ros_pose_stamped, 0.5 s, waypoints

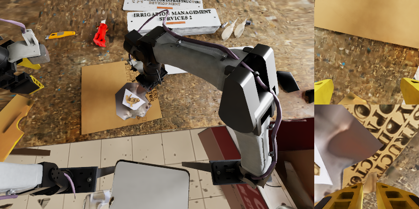R 338 2 53, 6 3 -100, 67 -74 2, 14. L 304 347 192, 8 -23 -97, -93 -37 1, 74. Camera 52 3 564, 37 -4 -93, -5 -100 2
right_pose: {position: {x: 0.3381, y: 0.0017, z: 0.0527}, orientation: {x: -0.932, y: -0.360, z: -0.035, w: 0.003}}
right_gripper: {position: 0.0139}
left_pose: {position: {x: 0.3044, y: 0.3471, z: 0.1925}, orientation: {x: 0.822, y: -0.556, z: 0.099, w: 0.072}}
left_gripper: {position: 0.0737}

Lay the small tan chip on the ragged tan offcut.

right_pose: {position: {x: 0.2903, y: 0.0862, z: 0.0467}, orientation: {x: -0.815, y: -0.576, z: -0.045, w: 0.034}}
right_gripper: {position: 0.0103}
left_pose: {position: {x: 0.3043, y: 0.3469, z: 0.1926}, orientation: {x: 0.822, y: -0.556, z: 0.099, w: 0.072}}
left_gripper: {position: 0.0740}
